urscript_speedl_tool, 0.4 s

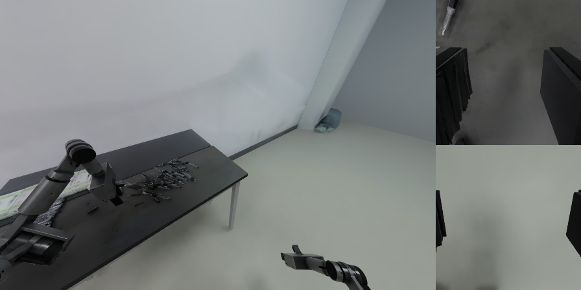R 389 879 200, -3 94 34, 100 3 0, 72. L -472 527 330, -1 100 0, 56 0 -83, 41. Base. Camera 588, 0 57 82, 100 1 0

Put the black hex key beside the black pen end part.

speedl(in_tool([0.000, 0.000, 0.000, 0.00, 0.00, 0.00]), a=5) # right
rq_move(1) # right
speedl(in_tool([0.150, 0.103, 0.005, -0.01, 0.01, 0.42]), a=5) # left
rq_move(112) # left
set_base([0.000, 0.000, -0.008])
